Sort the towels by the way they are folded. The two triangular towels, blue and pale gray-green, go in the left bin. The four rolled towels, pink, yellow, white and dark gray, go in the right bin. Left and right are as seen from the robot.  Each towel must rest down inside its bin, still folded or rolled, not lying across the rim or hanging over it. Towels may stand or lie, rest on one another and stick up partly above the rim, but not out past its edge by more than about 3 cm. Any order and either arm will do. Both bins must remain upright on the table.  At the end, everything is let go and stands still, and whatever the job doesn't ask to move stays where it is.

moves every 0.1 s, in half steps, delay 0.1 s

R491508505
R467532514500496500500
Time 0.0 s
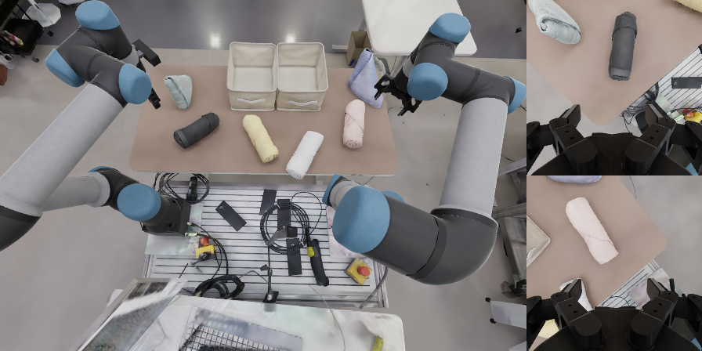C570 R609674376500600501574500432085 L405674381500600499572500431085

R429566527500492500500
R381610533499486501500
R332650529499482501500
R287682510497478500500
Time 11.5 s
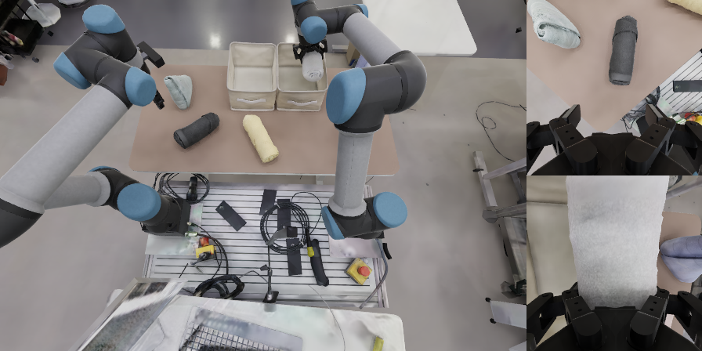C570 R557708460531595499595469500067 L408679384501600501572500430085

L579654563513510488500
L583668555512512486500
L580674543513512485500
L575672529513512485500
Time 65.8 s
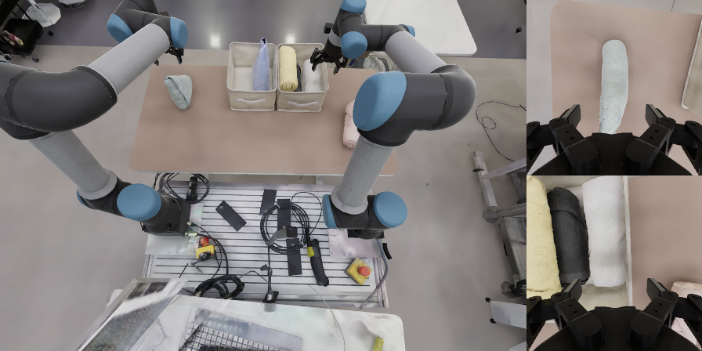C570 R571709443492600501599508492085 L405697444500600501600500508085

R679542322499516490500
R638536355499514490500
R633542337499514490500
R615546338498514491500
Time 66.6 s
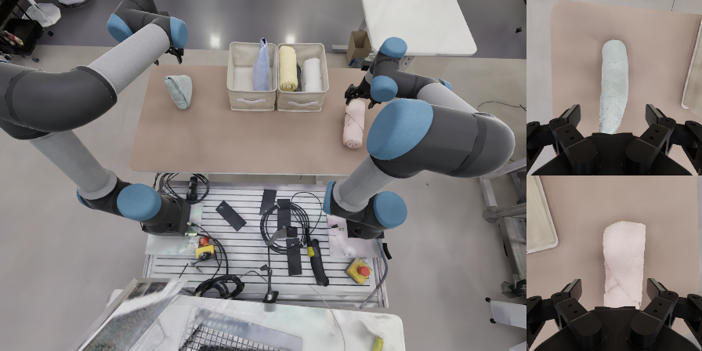C570 R605718407499600500598501481085 L405697444500600501600500508085

R514508471
R506504486
R503500492
R502500496
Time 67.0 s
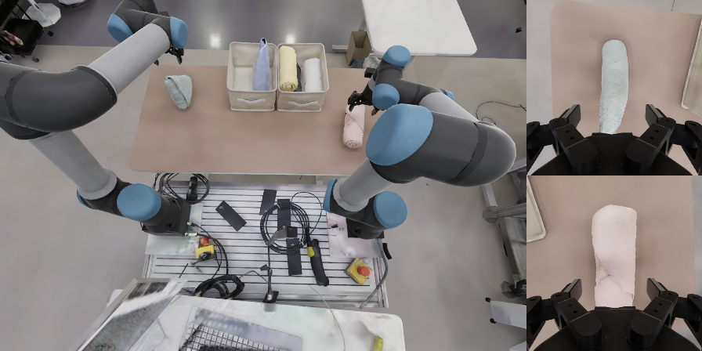C570 R607720402500600500598500480085 L405697444500600501600500508085

hold
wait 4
R500510500 L501512501
R500522500 L501524501
R500532500 L501536501
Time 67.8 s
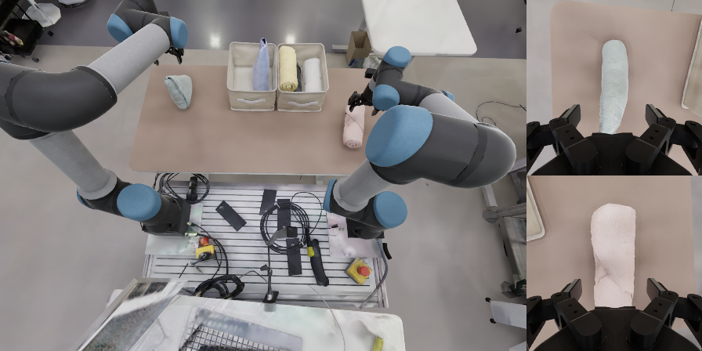C570 R608720401500600500598500480085 L405697444500600501600500508085

R500542500 L501546501
R500546497 L501552501
R500548497 L503554500
R500550497 L503556500
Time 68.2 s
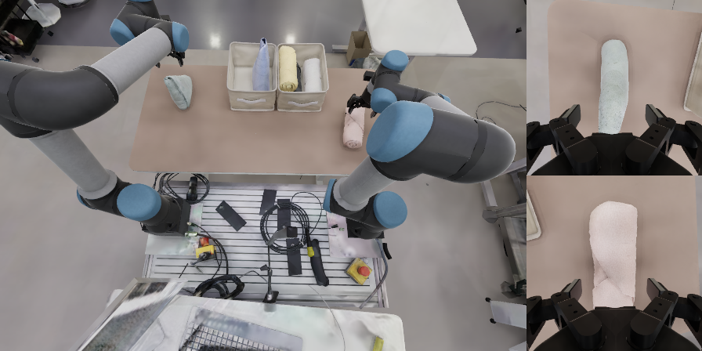C570 R608724401500600500598500480085 L405701444500600501600500508085

R501548499 L503556500
R501548499 L503556500
R501550499 L503556500
R501550499 L503556500
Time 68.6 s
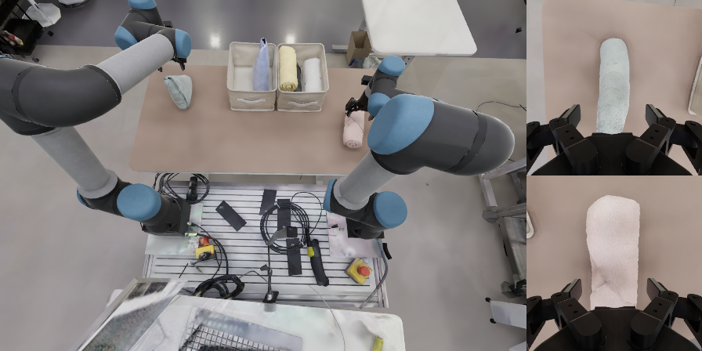C570 R608729401500600500598500480085 L405707444500600501600500508085

R499550499 L501556499
R499550499 L501556499
R499550499 L501558499
R499550499 L501558499
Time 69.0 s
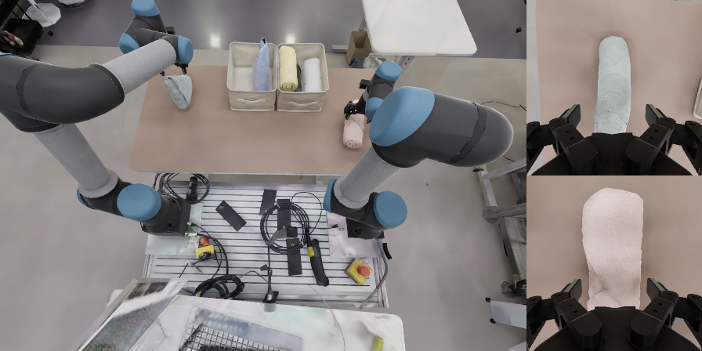C570 R608735401500600500598500480085 L405713444500600501600500508085

R499550499 L501556499
R499550499 L501556499
R499550499 L501556499
R499550499 L501556499
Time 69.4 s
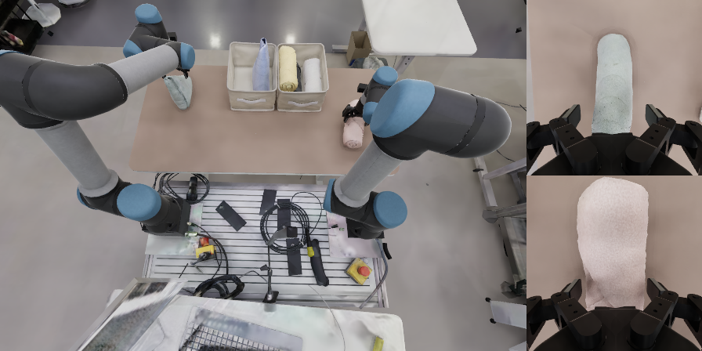C570 R608741401500600500598500480085 L405719444500600501600500508085

R499548499 L501556499
R499538499499500501460 L501544499497502500460
R499526499499500501460 L501532499497502500460
R499516499499500501460 L501520499497502500460
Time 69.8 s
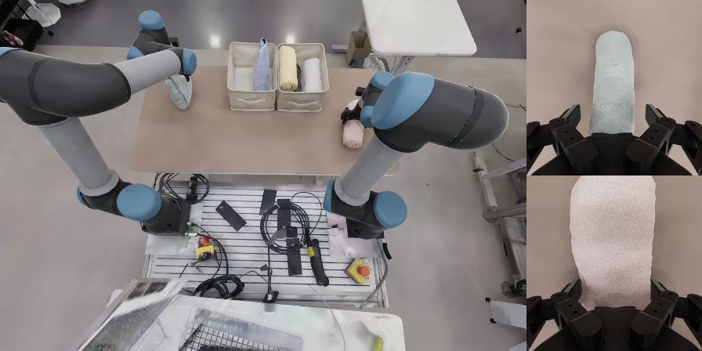C570 R608746401500600500598500480085 L405724444500600501600500508085

R499510499 L500514497
R499508499500500500460 L500510497500500500460
R497502494499500501460 L500508497500500500460
R497498494499500501460 L500502497500500500460
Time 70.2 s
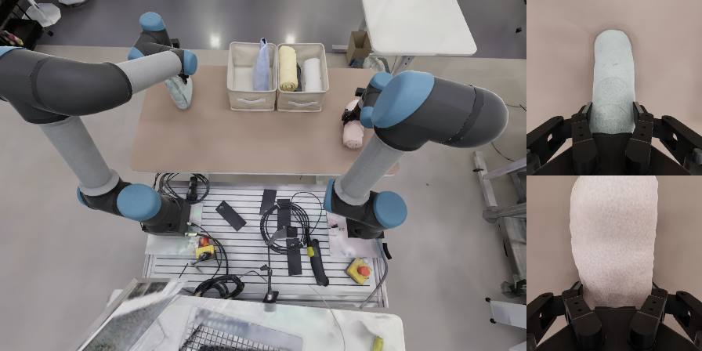C570 R608746401500600501598500480067 L405726444500600501600500508049

R499492496499500501460 L500496497499500501460
R499480496497500500460 L500484497499500501460
R499470496 L500474497
R499460499 L499464499
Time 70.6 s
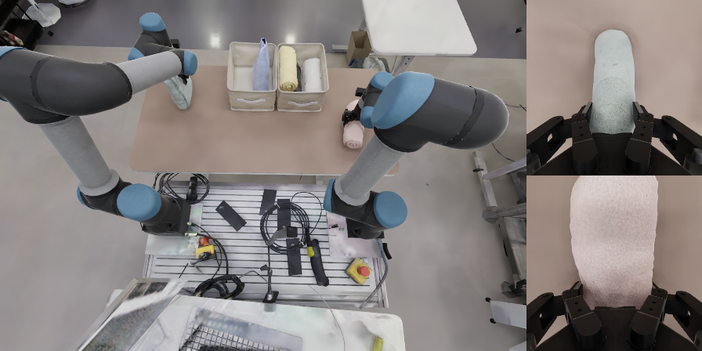C570 R608745401500600500598500480067 L405726444500600500600500507049

R499454501 L500456500
R499450501 L501450501
R499448501 L501446504
R499448501 L501444504
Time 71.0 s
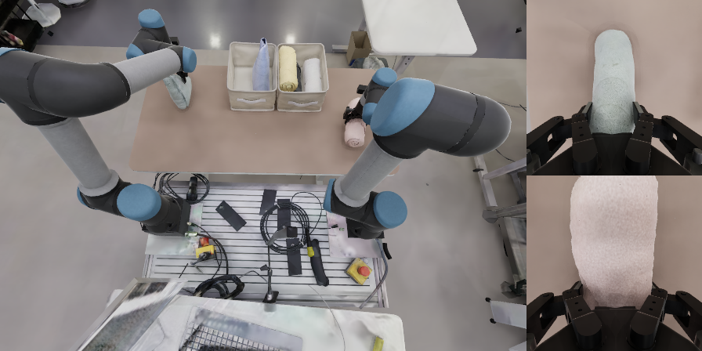C570 R608740400500600499598500480067 L405722444499600499600501507049

R498452504 L501448504
R498452504 L501448504
R498452504 L501448504
R498450504 L501446504
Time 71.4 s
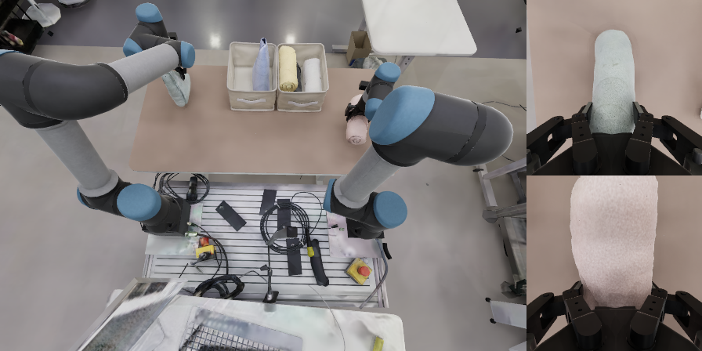C570 R608735400500600499598500480067 L405717444499600499600501507049

R499450501 L500444503
R499448501 L500444503
R499448501 L500442503
R500448503 L500442503
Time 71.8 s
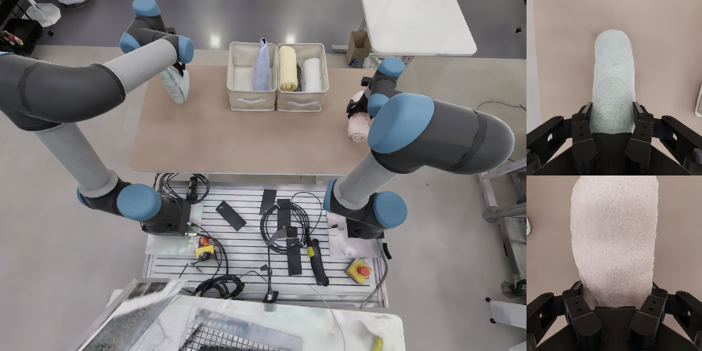C570 R608729400500600499598500480067 L405712444499600499600501507049

R498452504 L500446503
R498452504 L500448503
R500452503 L500448503
R499462501 L500458503
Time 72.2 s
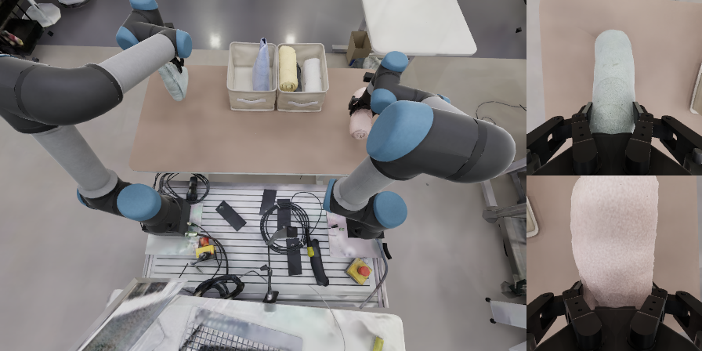C570 R608724401500600499598500480067 L405707444499600499600501507049

R499474501 L500466503
R499484501 L501476501
R500490503 L501482501
R500494503 L501486501
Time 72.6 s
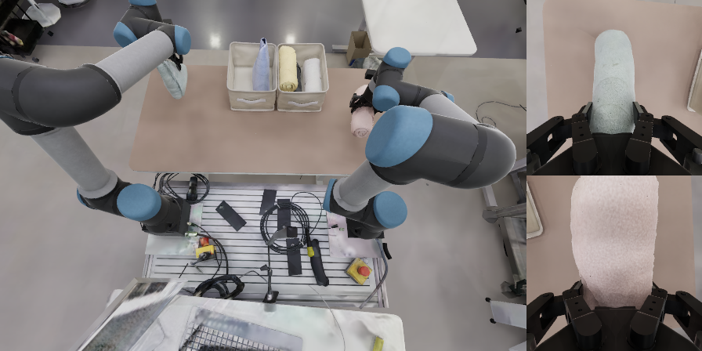C570 R608720400500600499598500480067 L405704444499600499600501507049

R498496504 L501490501
R500496503 L501496501
hold
hold
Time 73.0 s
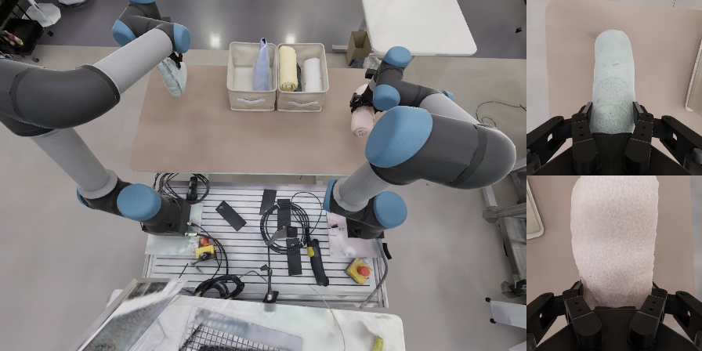C570 R608720401500600499598500480067 L405702444499600500600501508049

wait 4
L500504500
L499504499
L499504499
R495498510 L499504499
R487488536500498500490 L499504499
R470472577500494500490
R448458624500490500490
R419446666500486500490
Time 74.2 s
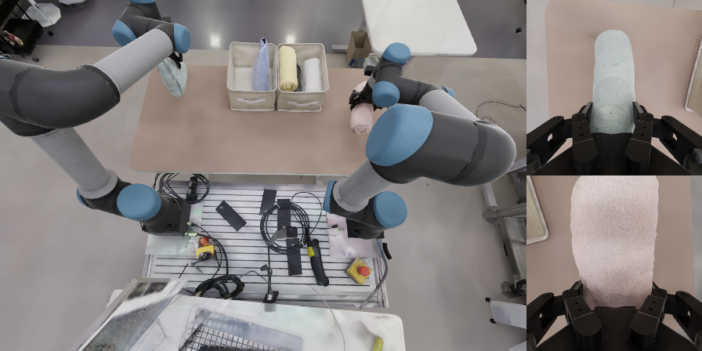C570 R606718405500600500598500481067 L405702444499600500600501508049

R386440699500482500490
R353440719500480500490
R376456673500484500490
R352462670500484500490
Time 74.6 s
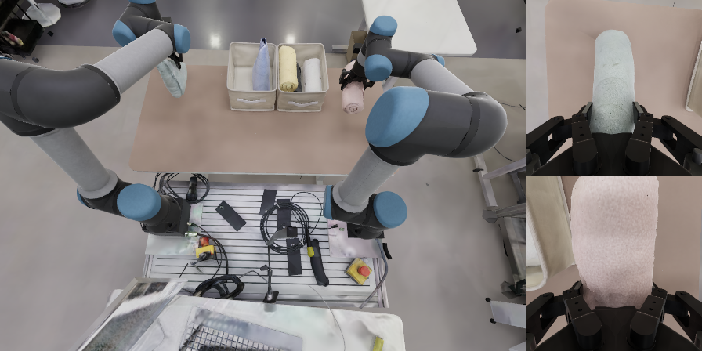C570 R595710427500600500599500487067 L405703444499600500600501507049

R334468663499484501490
R313474657499482501490
R307480644499482501490
R321488618499484501490
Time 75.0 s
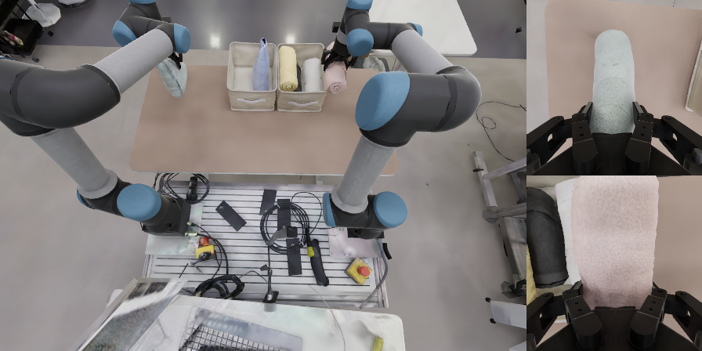C570 R576706447500600500600500494067 L405703444499600500600501507049

R358494584500488500490
R403500554500492500490
R443502530
R471504516
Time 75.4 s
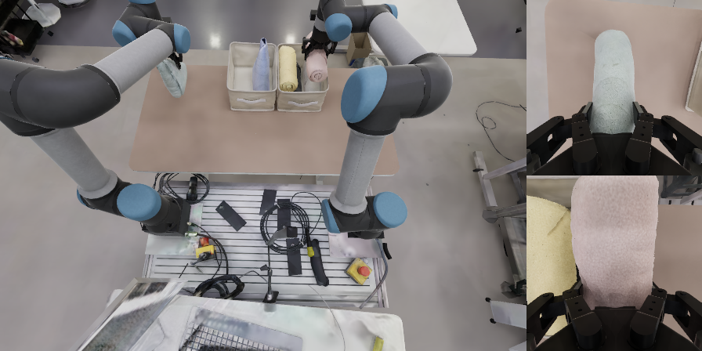C570 R558704459500600500600500500067 L405703444499600500600501508049

R485506508
R493506504
R497506503
R499506501
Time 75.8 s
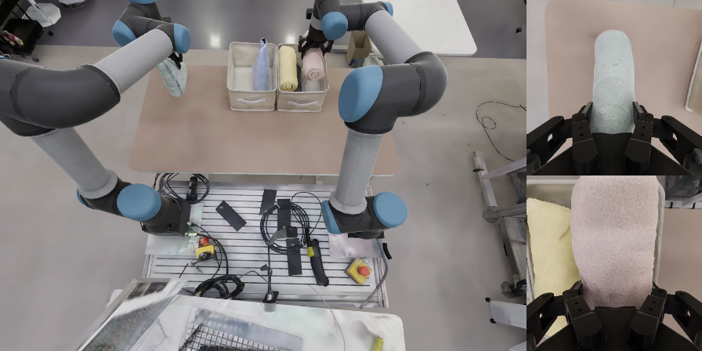C570 R555704460500600501600500501067 L405703444499600500600501508049

hold
hold
hold
hold
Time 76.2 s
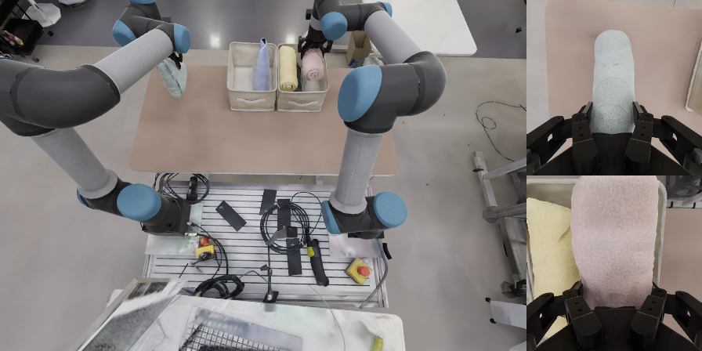C570 R555705460500600500600500501067 L405703444499600500600501508049

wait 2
L517494509
L557478529499502501490
L619454556500504503490
L693428578500508506490
L762406588500510508490
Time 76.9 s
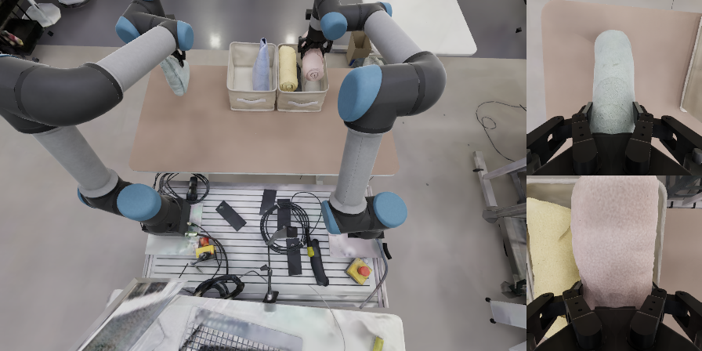C570 R555705460500600500600500501067 L411700447499600500600501507049

L723422569498510507490
L758414557500510508490
L691438534500508506490
L721430522501510507490
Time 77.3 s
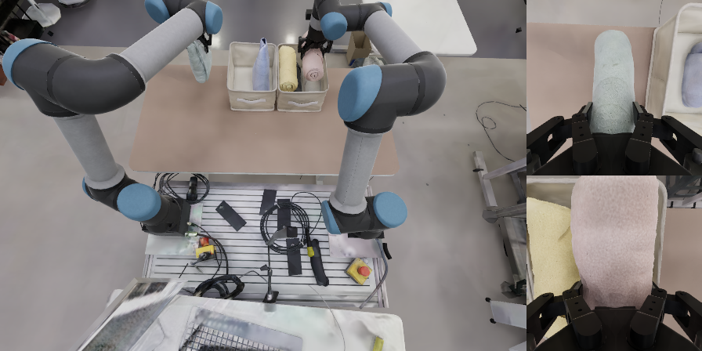C570 R555705460500600500600500501067 L439690456496600499600504503049

L736428509501510507490
L738430496502510509490
L703440491501508507490
L644460488503506506490
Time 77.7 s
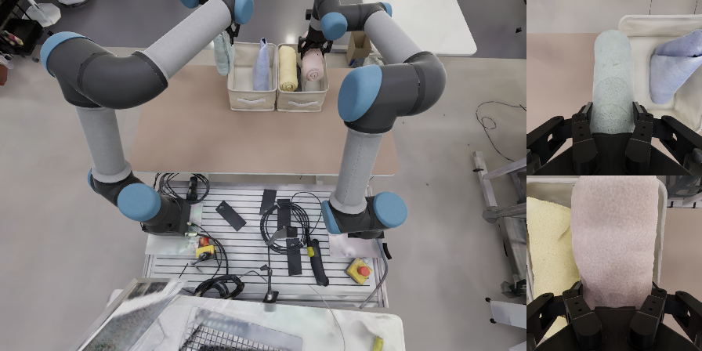C570 R555705460500600500600500501067 L465682458493600500600507499049

L587476491
L547488495
L526494498
L513498499
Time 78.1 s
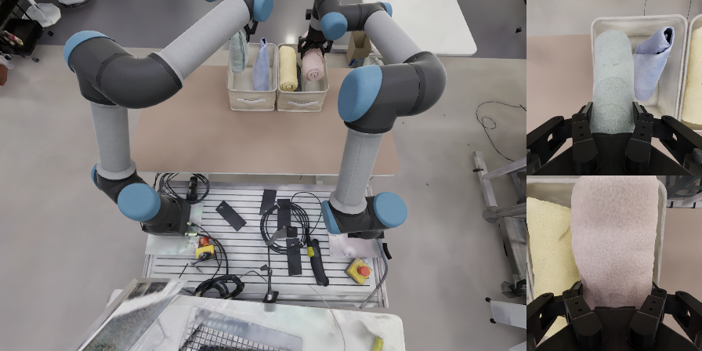C570 R555705460500600500600500501067 L478678457491600500600509498049

L508500500
L506500500
hold
hold
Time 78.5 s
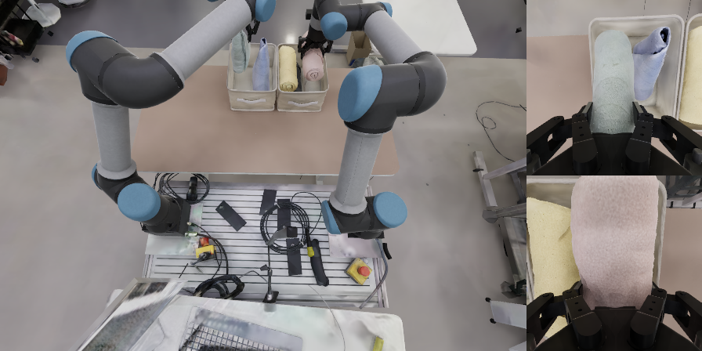C570 R555705460500600500600500501067 L479678457491600501600509497049

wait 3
R500504500 L500512500
R501510499 L500524500499502499490
R501514499 L501536501
R501518499 L501544501
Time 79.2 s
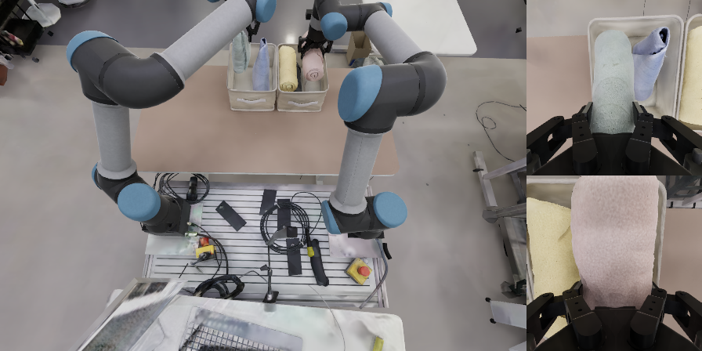C570 R555705460500600500600500501067 L480679457491600501600509497049

R501522499 L501550501499502501490
R501522499 L500552500
R501524499 L500552500
R501526499 L499554499
